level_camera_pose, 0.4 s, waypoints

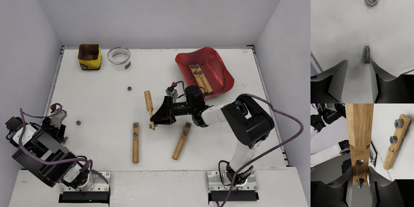R -3 844 390, -98 22 -1, 22 98 1, 26. L -434 928 348, 19 82 55, 90 8 -43, 42. Camera 978, 0 87 49, 100 0 0
R499711348402522499522598501026 L391732337519582555590508457042

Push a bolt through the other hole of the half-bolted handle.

R499711348402522498522598501000 L394734333523584549591499458043
